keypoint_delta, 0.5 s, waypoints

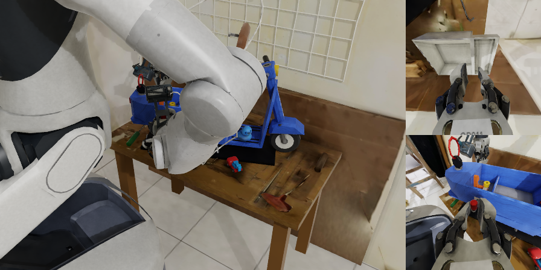R -114 543 916, -21 20 96, 98 0 22, 15. L -151 592 1231, 2 100 1, -83 1 56, 23. Camera 684, 0 55 84, 100 0 0

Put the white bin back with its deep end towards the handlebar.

R500500500515500503485500497 L499505500497501503505501498
